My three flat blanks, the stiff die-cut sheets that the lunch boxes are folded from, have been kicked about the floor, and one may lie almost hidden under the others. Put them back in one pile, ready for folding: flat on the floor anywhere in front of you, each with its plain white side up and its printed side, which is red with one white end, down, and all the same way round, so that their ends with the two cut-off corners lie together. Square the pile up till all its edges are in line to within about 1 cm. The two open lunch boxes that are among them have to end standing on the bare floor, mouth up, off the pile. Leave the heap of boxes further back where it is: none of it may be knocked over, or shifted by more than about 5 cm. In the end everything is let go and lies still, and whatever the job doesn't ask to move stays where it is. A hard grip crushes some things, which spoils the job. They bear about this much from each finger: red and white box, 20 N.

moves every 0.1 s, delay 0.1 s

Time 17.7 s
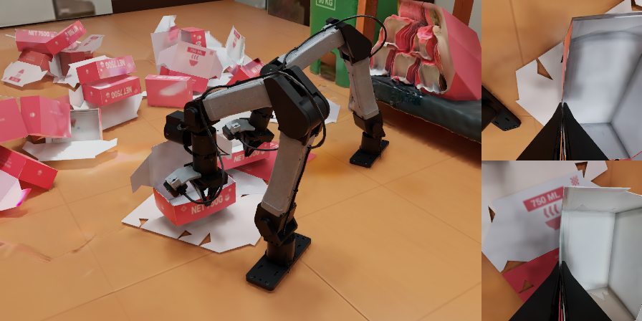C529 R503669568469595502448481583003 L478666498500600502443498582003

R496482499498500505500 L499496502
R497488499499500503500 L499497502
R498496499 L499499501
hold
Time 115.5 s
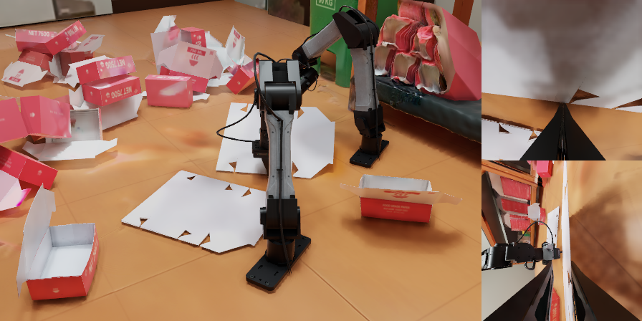C529 R530654622436537432507590542017 L519684561498600492600502499000

R500504502500500500483 L500488501
R500506503500500500492 L500478501
R500506503 L500464500
R500505503 L501450499
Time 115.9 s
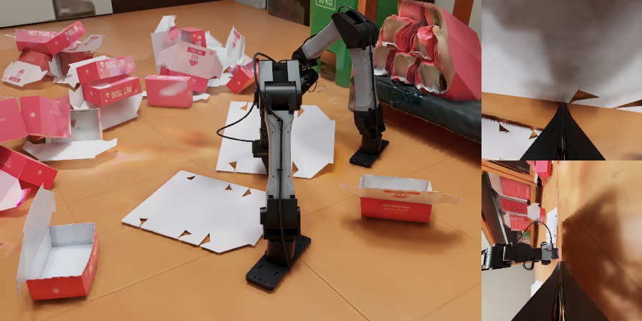C529 R530656622436536432508591542001 L519682561498600492600502499000

R500504502 L501455498
R500503502 L500453494
R500502502 L500449492
R500495501 L500450494
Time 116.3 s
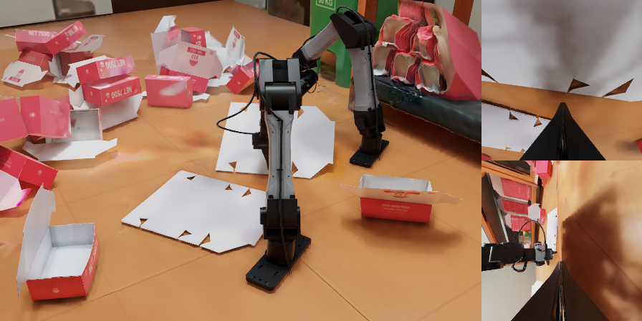C529 R530656623436536432508591541001 L519676561498599489600502499000

R500489501 L499454496504500500500
R499476500 L490458489506495500500
R499465497 L481459484507491500500
R496460488502498502500 L471456479510487501514
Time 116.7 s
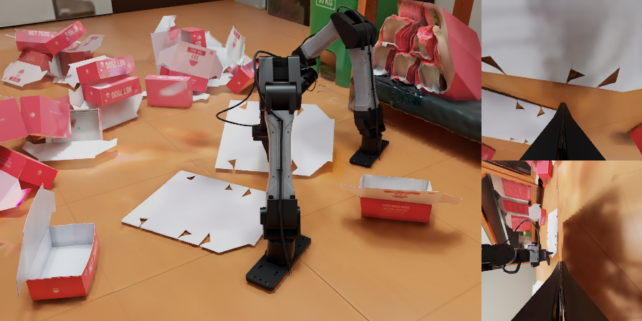C529 R529653624436536432507591541001 L518669560499600491600502501000

R493459479501497504500 L466454476511484501511
R491463473500496504500 L467456477511483502508
R488466467499495505500 L470459479511484502513
R486466465498495506500 L472462478511484502513
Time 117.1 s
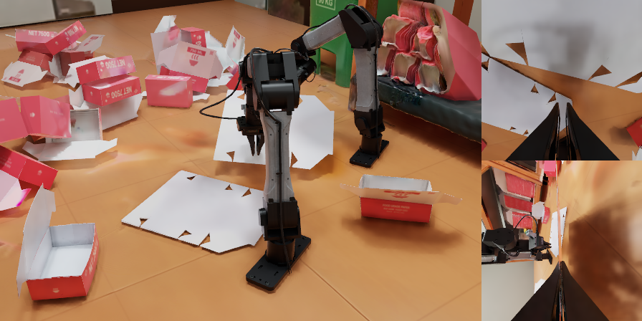C529 R527643617438536430503590544001 L506660554498600499598502517018

R485465463499495508500 L473463476511484502507
R488472472498497507500 L480467482510487502500
R489475471498497507500 L481466482510487503514
R489477468497496507500 L482466479510487503514
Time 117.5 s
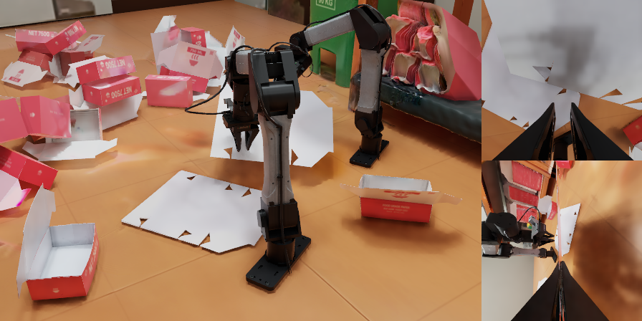C529 R523635607440533427495589544001 L499653548497600505595501530031

R488474461498493508500 L478465474510485503508
R490476469498495508500 L482467478510487503500
R485477472498497509500 L483466476509487503514
R481480470498498509500 L485467473509486503514
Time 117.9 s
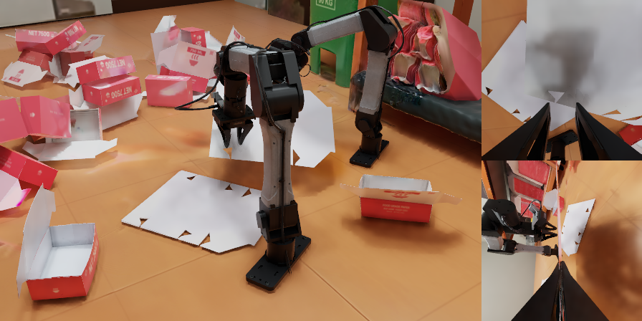C529 R521631596444530422489590542001 L492647543494599511591501542045

R476479464499497510500 L482465468509484504507
R479479474500498510500 L488470474508487503500
R473484481500504509500 L489468474508488504514
R467491482500508508500 L489469471508487504514
